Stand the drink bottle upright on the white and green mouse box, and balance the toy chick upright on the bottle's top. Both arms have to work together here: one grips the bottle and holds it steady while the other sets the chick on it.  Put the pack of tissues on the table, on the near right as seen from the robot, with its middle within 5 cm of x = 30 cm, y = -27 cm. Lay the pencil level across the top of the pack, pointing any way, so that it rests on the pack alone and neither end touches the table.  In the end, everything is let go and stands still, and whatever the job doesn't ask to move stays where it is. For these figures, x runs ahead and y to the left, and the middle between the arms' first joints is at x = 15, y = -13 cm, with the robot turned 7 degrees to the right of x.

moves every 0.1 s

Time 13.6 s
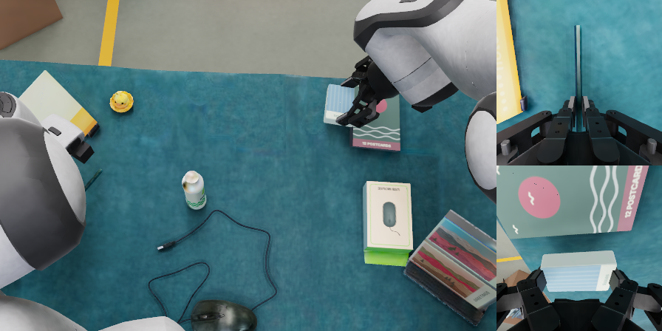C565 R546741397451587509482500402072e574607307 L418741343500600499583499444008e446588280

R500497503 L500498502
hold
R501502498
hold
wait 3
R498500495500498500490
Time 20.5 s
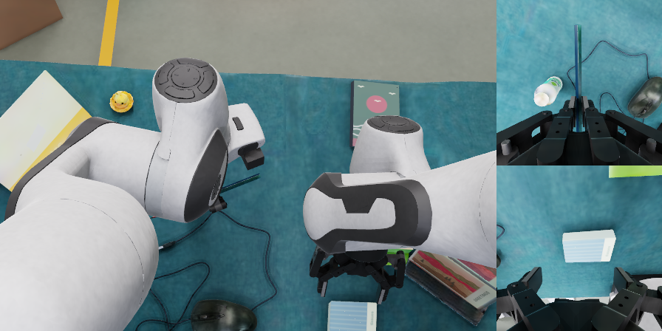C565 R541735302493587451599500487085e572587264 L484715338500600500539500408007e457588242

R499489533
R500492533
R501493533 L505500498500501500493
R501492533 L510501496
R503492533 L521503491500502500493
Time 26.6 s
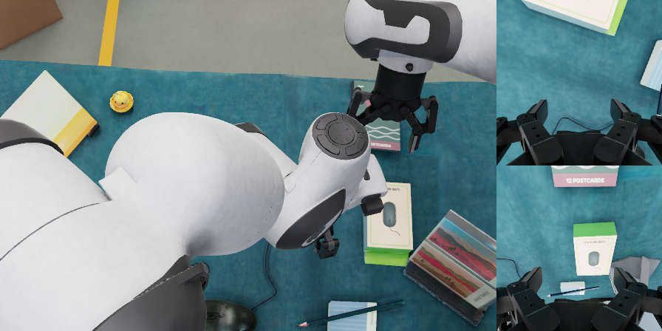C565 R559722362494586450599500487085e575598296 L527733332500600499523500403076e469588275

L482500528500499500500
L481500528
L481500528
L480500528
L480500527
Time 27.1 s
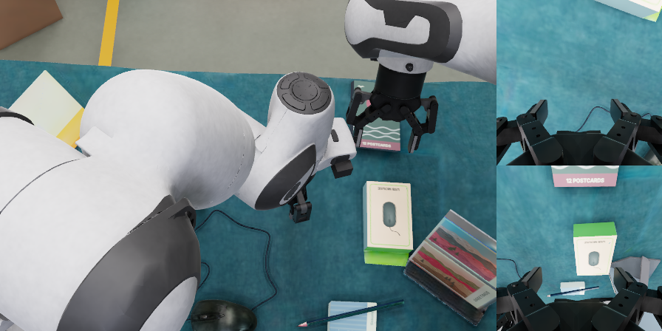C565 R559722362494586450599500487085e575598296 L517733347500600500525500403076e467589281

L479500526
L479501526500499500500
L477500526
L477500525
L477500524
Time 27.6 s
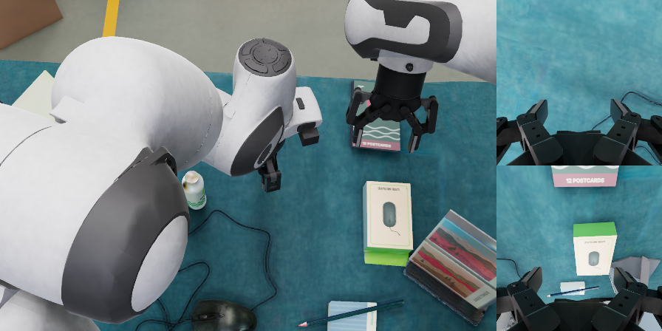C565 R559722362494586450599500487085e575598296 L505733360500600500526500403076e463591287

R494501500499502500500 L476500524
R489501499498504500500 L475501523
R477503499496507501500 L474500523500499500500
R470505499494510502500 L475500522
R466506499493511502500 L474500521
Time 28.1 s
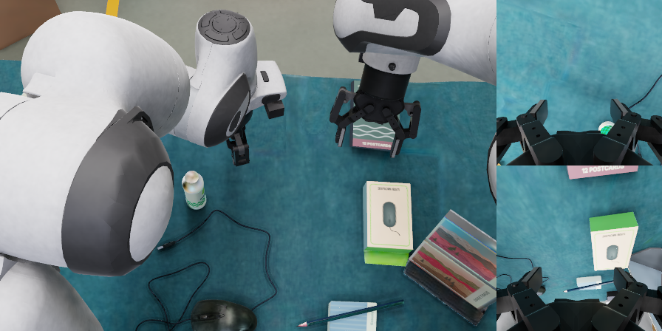C565 R549723361486583446597500475085e574601299 L492733373500600500527500404076e460592293

R467506499493511502500 L474500521
R466505499493512502500 L473500520
R466504499493512503500 L473500520
R467505499493511503500 L472500519499500500500
R467505499493511503500 L472500518
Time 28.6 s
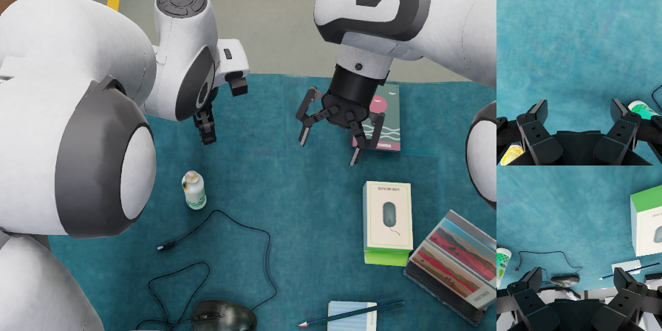C565 R532725360471574440590499456085e572606305 L477734383500600499527499404076e455594298

R466505499494512504500 L471500518500499500500
R466505499494512504500 L471500517
R467506499494512504500 L471500516
R465507499494511504500 L470500516
R465507499495511504500 L470501515
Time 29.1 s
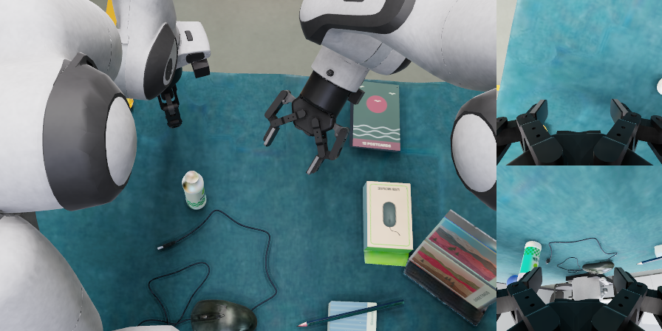C565 R514728359453564440578500438085e571610309 L461734392500600500528500404076e451597302

R466506499495512504500 L470502515
R467506499495512505500 L471503515499500500500
R468507499495512505500 L470503515
R481506500497507503500 L483502509
R483504500498506503500 L485502508500500500500
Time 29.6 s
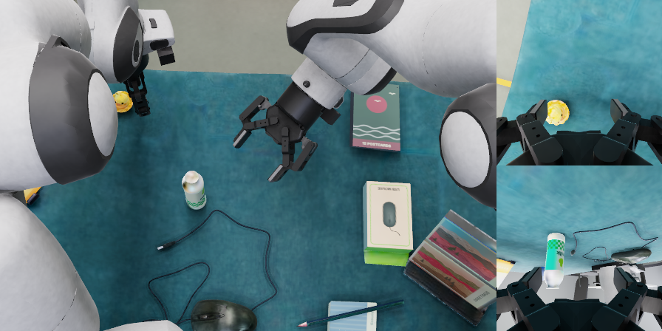C565 R500730359438556444567500425085e570613312 L448735398500600499529499404076e446600307

R481503500497507503500 L486502507
R478505499497508503500 L480503510
R488506499499504502500 L488502505
R491502501499504502500 L494501504500500500500
R490502501499504502500 L494500504
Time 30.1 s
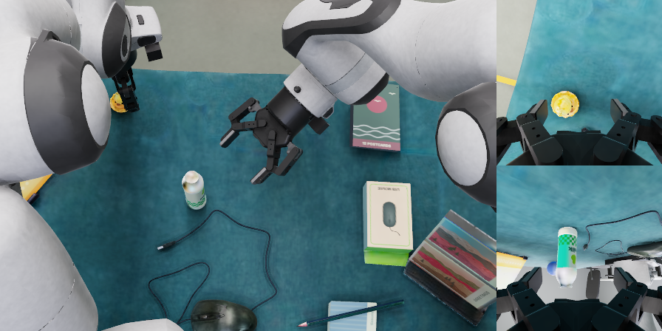C565 R493731359431551449560500420085e569614313 L442736401500600499529499404076e444602309

R489504499499504501500 L489501505
R491504499499504501500 L491502504
R492502500499504501500 L494501504
R493503500499503501500 L495500503
R492504499499502501500 L493501503
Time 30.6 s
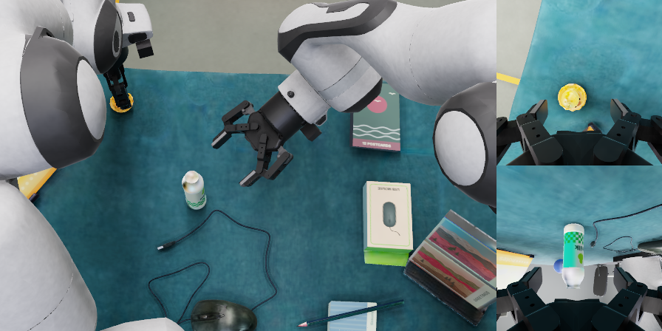C565 R489732358427548451555499417085e569615314 L438737403500600499529499404076e443603310

R493503500499503501500 L493502503
R495502501 L496501502
R498501501
hold
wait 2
R497503498 L500503502
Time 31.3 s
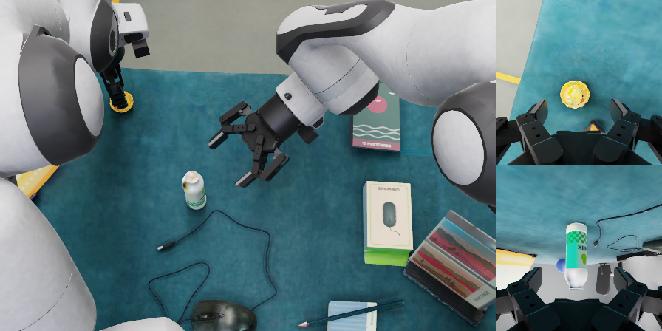C565 R487733358426547452554499416085e568616314 L436738404500600499529499404076e442604311

R494504497 L499507503
R487508493 L498518505
R482511492 L498526505
R481513490 L499525503
R484511492 L500518502
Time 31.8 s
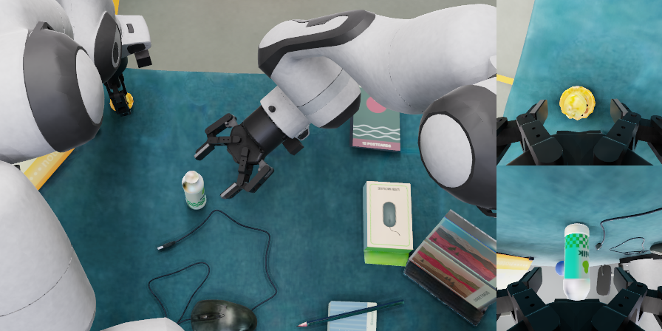C565 R480737354426547452554499416085e566618315 L436747405501600499529499404076e440609316

R488508494 L500511502
R494504497 L499506502
R495504497 L499506501
R494504497 L499504501
R493505496 L500504501
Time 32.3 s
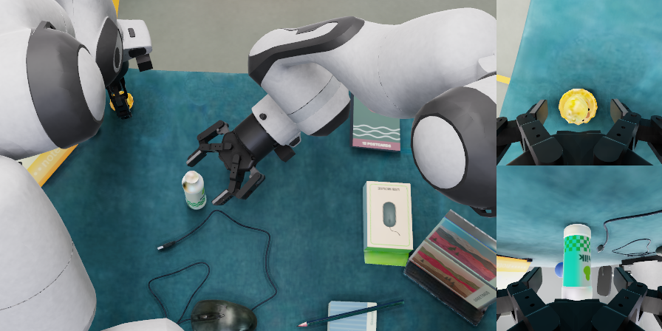C565 R476740352426547452554499416085e564619316 L436750405501600499529499404076e440611318

R493505496 L500505501
R494504497 L500504501
R494504497 L499504501
R494505497 L500504501
R497503499 L500503501
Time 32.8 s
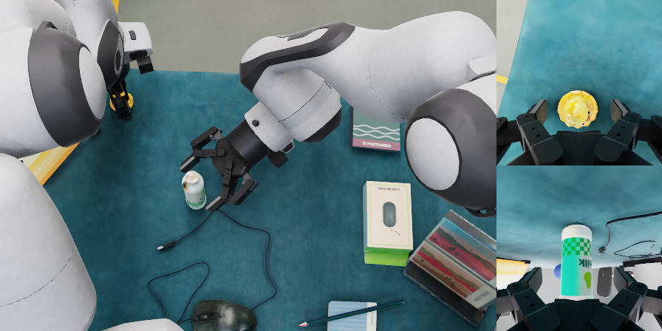C565 R473741350426547452554499416085e563620317 L436752405501600499529499404076e440612319

L500502501
hold
hold
hold
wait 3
R499500500500500500460 L500500500500499500460
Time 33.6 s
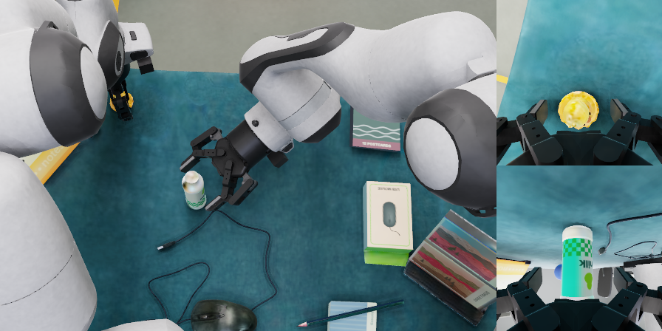C565 R473742351426547453553499415083e563620317 L436752405500600499529499404075e440612319

R499500500500500500460 L500500500500499500460
R500500500500500500460 L500499500500500500460
R500500500500500500460 L500499500500500500460
R500500500500500500460 L500499500500500500460
R500500500500500500460 L500499500500500500460
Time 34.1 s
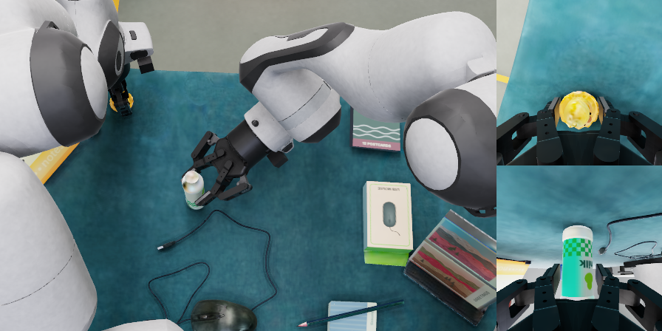C565 R473742351426547453553499415040e563620317 L436752406500600499530499404045e440611319

R500500500500500500460 L500491500500500500460
R500500500500500500464 L500483499500500500460
R500492500500500500464 L500471499500500500460
R500484500500500500464 L501465498
R500476499 L501475498
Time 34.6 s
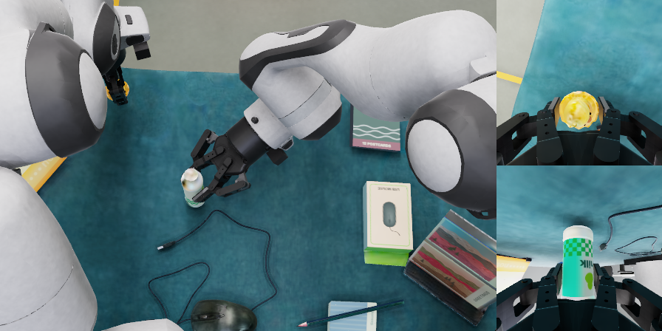C565 R473738351426547453553500415036e563618315 L435740406500600500530500405045e442606314

R501477498 L501488498
R501482498 L501498498
R501487499 L501497499
R501488500 L500494500
R501489499 L501495499
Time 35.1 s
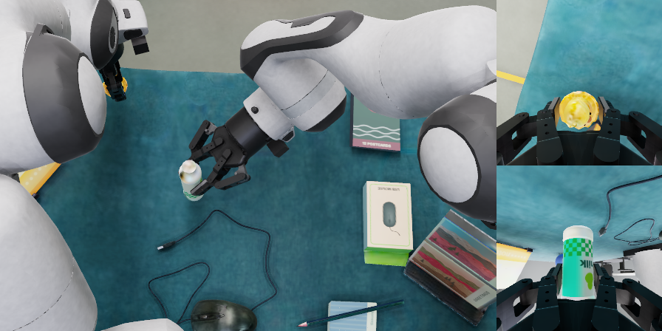C565 R473731351426547453553500415036e564613312 L435737406500600500530500405045e442605312

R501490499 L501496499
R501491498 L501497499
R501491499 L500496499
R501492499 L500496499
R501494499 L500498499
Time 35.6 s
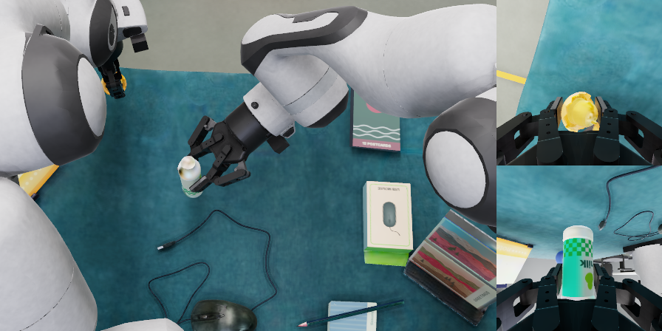C565 R473727351426547453553500415036e564612310 L435736406500600499530500405036e442604311

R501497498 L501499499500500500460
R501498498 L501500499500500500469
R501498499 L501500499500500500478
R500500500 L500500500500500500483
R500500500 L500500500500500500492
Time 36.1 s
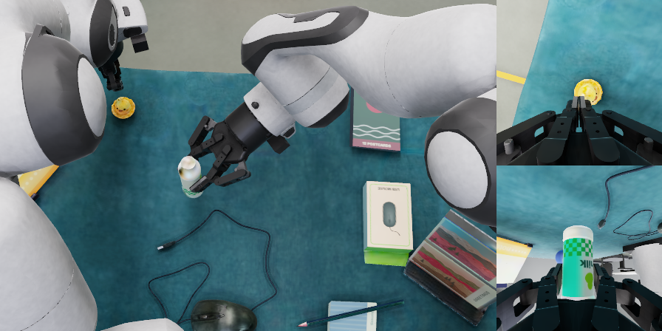C565 R473727351426547453553499415036e564611310 L436736406500600499530499404002e442604311

hold
hold
L500501498500500500540
L501502496500500500540
L502502494500500500540
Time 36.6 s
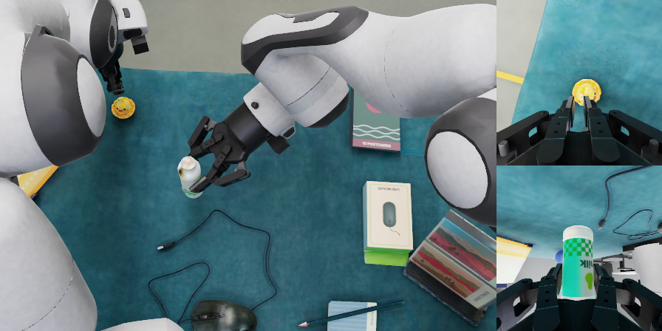C565 R473727351426547453553499415036e564611310 L436737405500600499530499404017e442604311

L502502494500500500540
L502506494500500500540
L502511493500500500540
L501519495500500500538
L500522499500500500530
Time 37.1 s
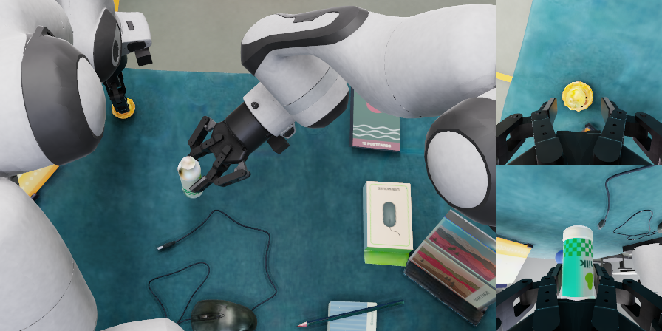C565 R473727351426547453553499415036e564611310 L437742401500600499530499404059e442604311

L499520502500500500522
L500510503500500500513
L500507502500500500505
L499508501
L499512500
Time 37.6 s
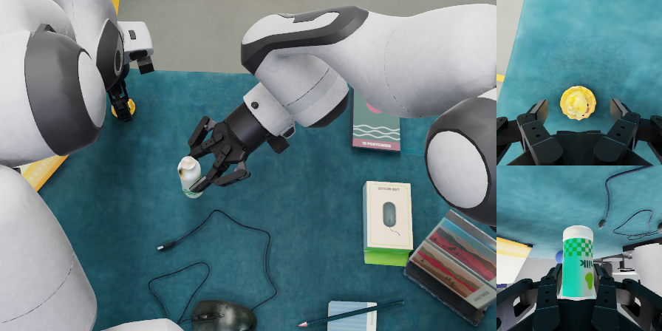C565 R473727351426547453553499415036e564611310 L437748402501600499530499405076e441608315

L499510501
L500508502
L500507502
L499509501
L499507501
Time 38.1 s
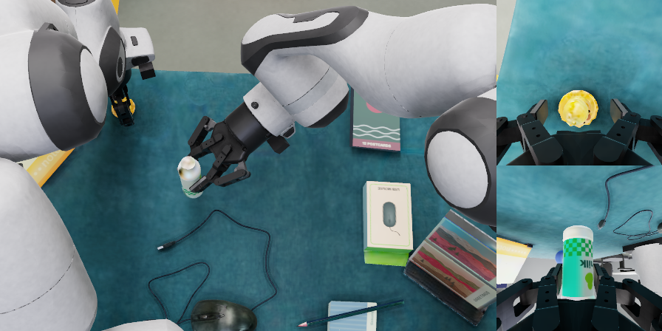C565 R473727351426547453553499415036e564611310 L437752402501600499530499405076e441610317

L499503501
hold
hold
hold
hold
hold
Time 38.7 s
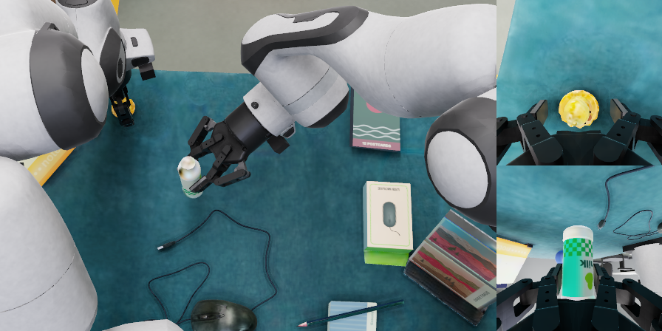C565 R473727351426547453553499415036e564611310 L437752402500600499530499404076e441610317

hold
L500500500500500500460
L500500500500500500460
L500500500500500500460
L500500500500500500460
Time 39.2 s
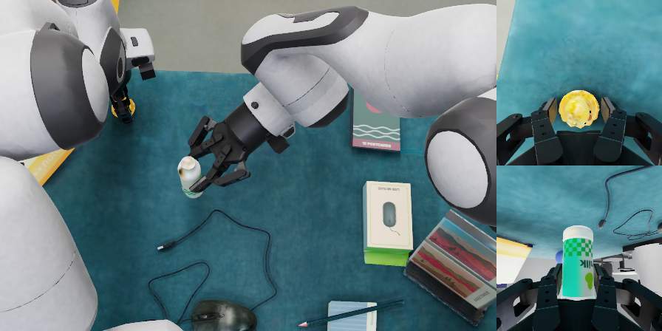C565 R473727351426547453553499415036e564611310 L437752402500600499530499404051e441610317

L500500500500500500460
L500500500500500500460
L500500500500500500460
L500500500500500500460
L500491500500500500460
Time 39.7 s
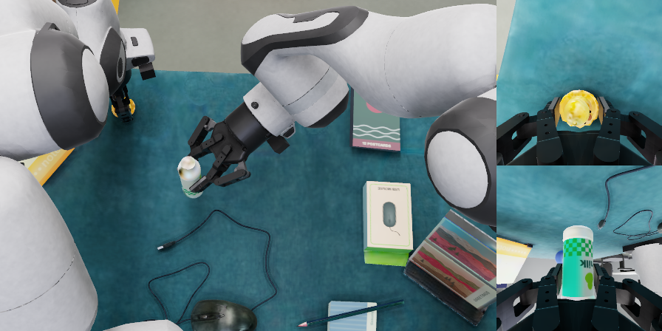C565 R473727351426547453553499415036e564611310 L437752402500600499530499404045e441609316

L500482500
L500461500
L501447498
L501464497
L501491497
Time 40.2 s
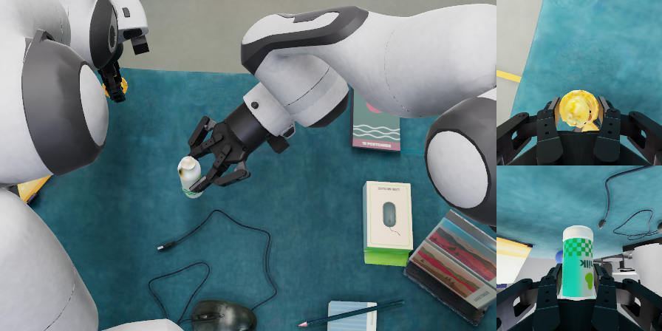C565 R473727351426547453553499415036e564611310 L436734402500600499530499405045e444601308

L501510499
L500505501
L499495501
L500496499
hold
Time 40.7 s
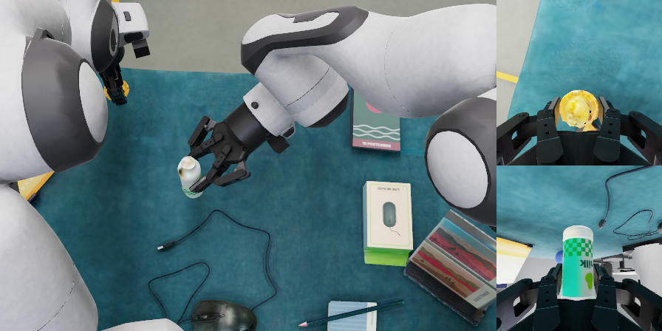C565 R473727351426547453553499415036e564611310 L437736402500600499530499404045e443602309

hold
hold
hold
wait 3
R505499500 L505499498
R510499500500501500490 L510497496
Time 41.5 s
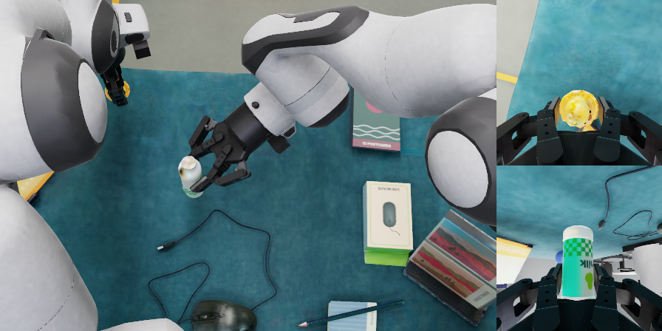C565 R474727351426548453553499415036e565611309 L438736402500600499529499404045e444602308

R522497498500503500490 L520493491
R531495497500503501490 L526489487
R535494497500504501490 L530488485
R533495498500504501490 L529489485500501501490
R532496496501503500490 L528490486
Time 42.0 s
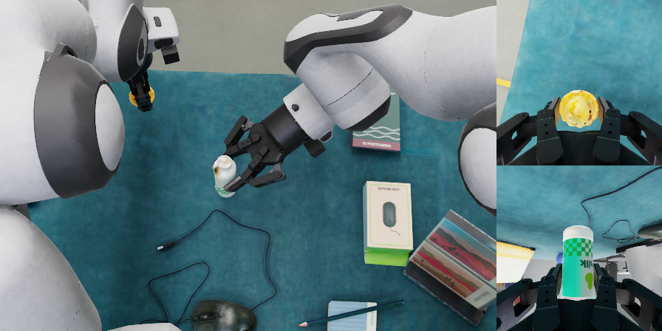C565 R490726350423547458548499412036e571606305 L452731395500600499528499404045e449597302

R532496496501503500490 L528489486
R533496497500504501490 L528488486
R534497497500504501490 L529488485
R533498497500504501490 L529489485500501500490
R532497497500503500490 L529490485
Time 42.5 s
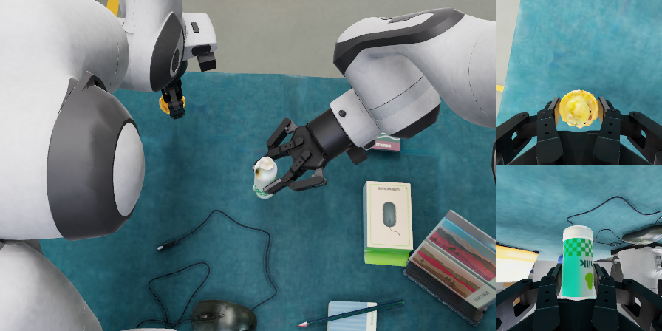C565 R507725350420547463541499409036e577602301 L467725388500600499527499404045e454593294

R532498496500503500490 L528489485
R533498497501503500490 L528489485
R533498497501503501490 L529489486
R533498497500503501490 L529489486
R533499497500503501490 L529489485500501500490
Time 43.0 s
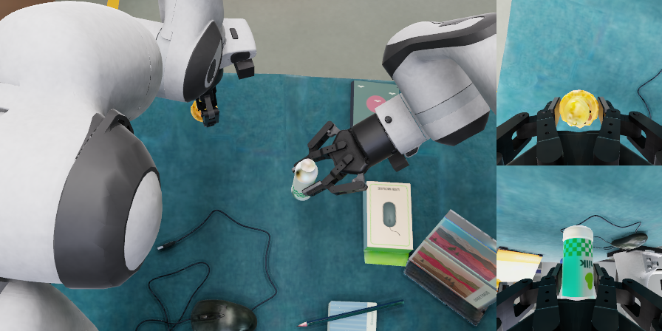C565 R524725349418547468536500407036e582599297 L483720381500600499526500404045e458590287

R533500497500503500490 L528489485
R532499497500504500490 L528489485
R532499497500504501490 L528489486
R533499496501503501490 L529489486
R533500497501503500490 L528489485500501500490
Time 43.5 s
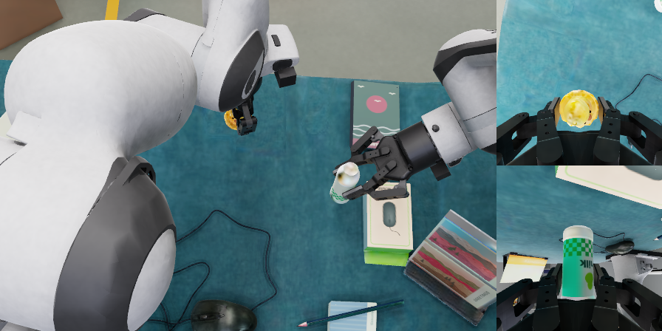C565 R542726348416548474529500404036e587599295 L498715374500600500525500403045e462589281

R532500498500503500490 L528489485
R531501497500503501490 L528489485
R530502497500503501490 L529490486
R528503498500503501490 L530491486
R520505499 L529492486
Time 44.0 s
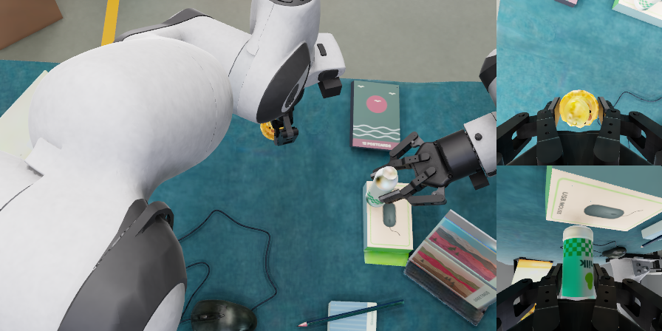C565 R558728347415548479523499403036e592599295 L514710366500600500525500403045e464588276

R514507500501501501490 L529492486500501500490
R508508499 L529493486
R507507499500501500490 L530493486
R506504500 L530494486
R504503501 L530495486
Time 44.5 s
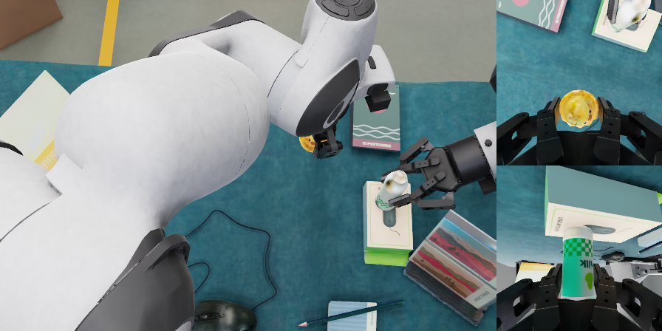C565 R562731347414547480522500402036e594601297 L530707359500600500523500403045e467588275

R503502500 L530497486499501501490
R503502500 L530498487
R503501500 L531498488
R502501500 L530499487
L527500488
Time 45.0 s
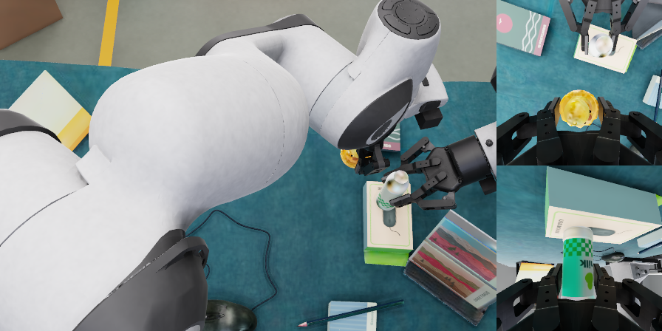C565 R562732347414547480522499403036e595601297 L546706351500600499522499403045e469589277

L523500490
L517500493500501500490
L509500497
L507500497
L509500497
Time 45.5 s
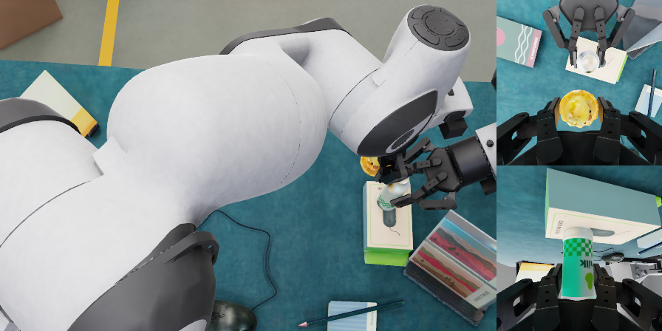C565 R563732347414547480522500403036e595601298 L553706348500600499521499402045e471590279

L511501495
L509500497
L506500498
L506500498
L507500497
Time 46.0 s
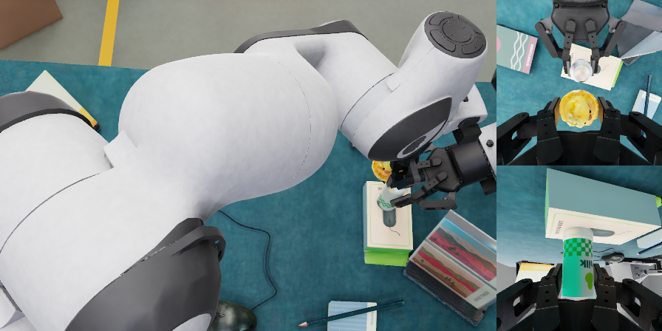C565 R563732347414547480522500403036e595601298 L557707346501600499521499402045e472590281

L506500497
L503500499
hold
hold
hold
L503501501
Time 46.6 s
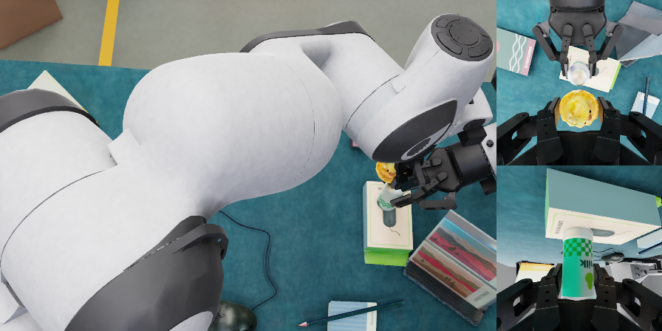C565 R563732347414547480522500403036e595601298 L558707345500600499521499402045e473591282

L505502501
L511505503
L513507504
L513506504
L507507502
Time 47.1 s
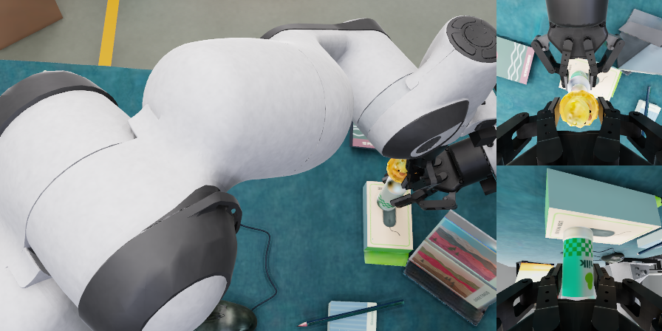C565 R563732347414547480522500403036e595601298 L563710347500600499521499402045e475593288

L503506501
L503507500
L503507501
L503507501
L503507501
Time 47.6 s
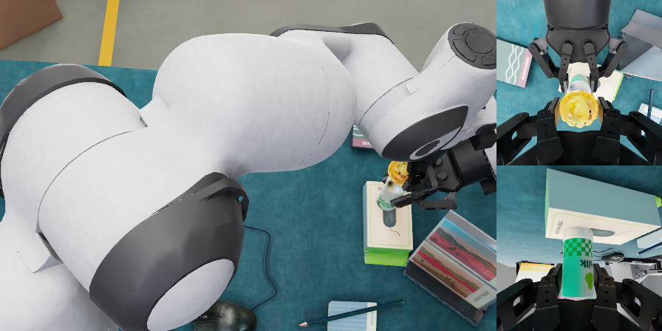C565 R563732347414547480522500403036e595601298 L564713347500600499521499402045e476594290

L503505501
L502502501
hold
hold
hold
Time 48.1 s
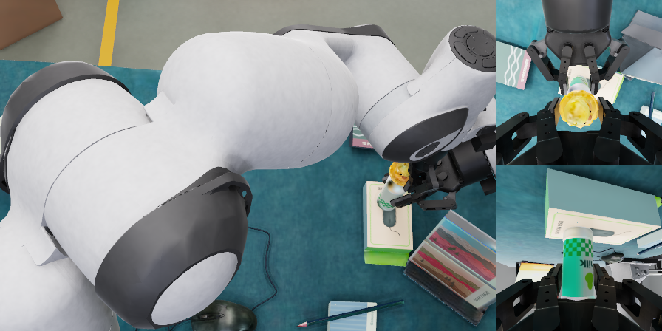C565 R563732347414547480522500403036e595601298 L565714347500600499521499402045e476595291

hold
hold
L499499500500500500525
L500499500500500500525
L500499500500500500525
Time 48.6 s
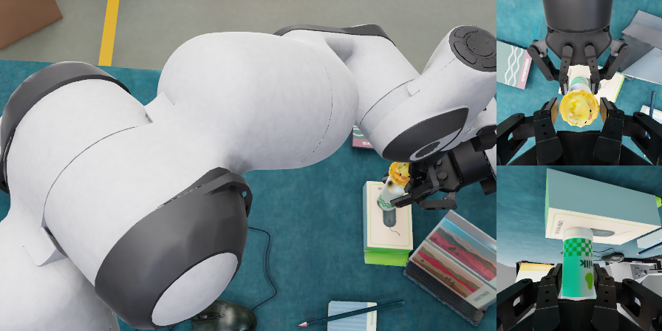C565 R563732347414547480522500403036e595601298 L565714347500600499522499402055e476595291

L500499499500500500519
L498493499500500500511
L497487499
L490475498
L484468496
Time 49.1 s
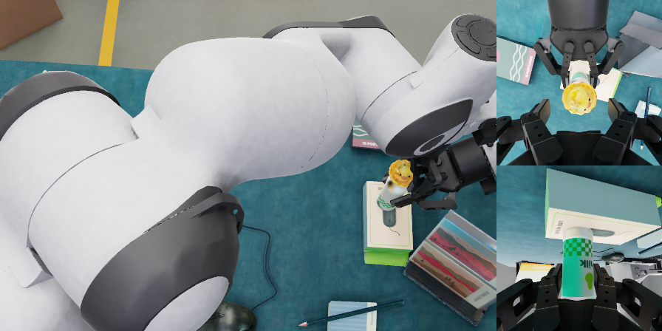C565 R563732347414547480522500403036e595601298 L563707347500600500522500402071e475593286

L479470494
L479477493
L489492496
L497499499
L502503500
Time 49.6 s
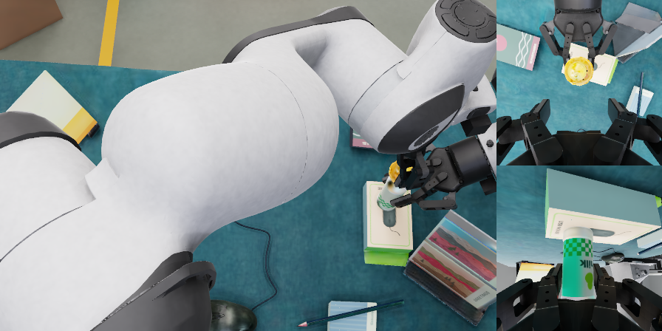C565 R563732347414547480522500403036e595601298 L556699345500600499522499402071e471589276

L501502500
L501500501
hold
R500500500500501500539
R500500500500501500539
